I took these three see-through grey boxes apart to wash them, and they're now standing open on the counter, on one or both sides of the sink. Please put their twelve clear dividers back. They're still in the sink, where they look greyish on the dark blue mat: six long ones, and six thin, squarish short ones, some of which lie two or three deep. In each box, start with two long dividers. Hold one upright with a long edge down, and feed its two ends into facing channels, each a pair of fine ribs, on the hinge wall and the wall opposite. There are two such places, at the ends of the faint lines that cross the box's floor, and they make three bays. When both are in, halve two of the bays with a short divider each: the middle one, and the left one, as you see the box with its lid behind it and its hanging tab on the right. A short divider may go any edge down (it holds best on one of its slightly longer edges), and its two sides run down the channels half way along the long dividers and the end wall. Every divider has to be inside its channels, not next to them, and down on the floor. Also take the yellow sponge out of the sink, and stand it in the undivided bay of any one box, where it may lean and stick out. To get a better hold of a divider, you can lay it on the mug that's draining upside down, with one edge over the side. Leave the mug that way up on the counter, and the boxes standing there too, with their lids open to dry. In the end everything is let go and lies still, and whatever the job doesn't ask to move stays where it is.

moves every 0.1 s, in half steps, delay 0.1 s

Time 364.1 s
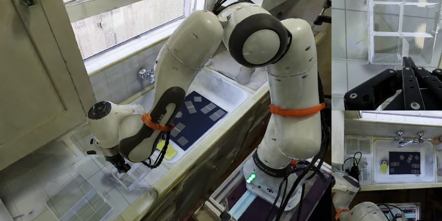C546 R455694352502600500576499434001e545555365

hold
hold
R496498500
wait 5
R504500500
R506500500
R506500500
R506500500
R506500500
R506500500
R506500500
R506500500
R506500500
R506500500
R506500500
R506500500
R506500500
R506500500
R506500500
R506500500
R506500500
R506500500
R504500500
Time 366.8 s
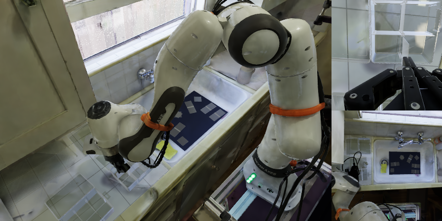C546 R455694352502600500575499434001e545555365

hold
R492494500
R490492502
R490492502
R490492500
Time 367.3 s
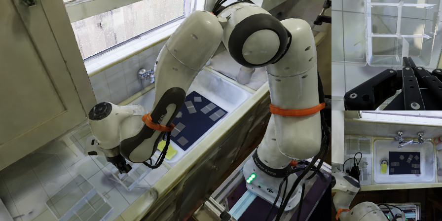C546 R456694352503600500576498435001e546555365

R492494500
R492498500
R494500500
R496502498
R496504498
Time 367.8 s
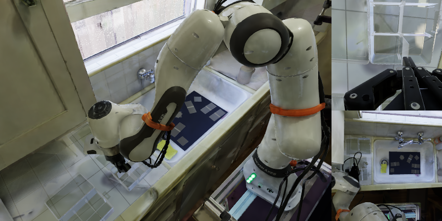C546 R455694352502600500576499434001e546555365

R498504498
R498504498
R498506500
R498508502
R498508502
R498508502
R498506502
R498506500
R498506500
R498504500
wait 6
R500502500
R502504502
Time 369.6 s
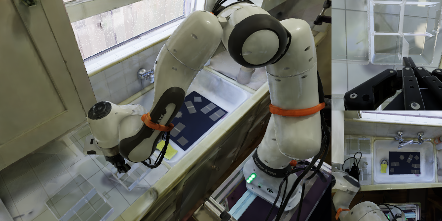C546 R455694352502600500575499434001e545555365

R502504502
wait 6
R502502500
hold
hold
hold
hold
hold
R502502500
R502504498
R502504498
hold
hold
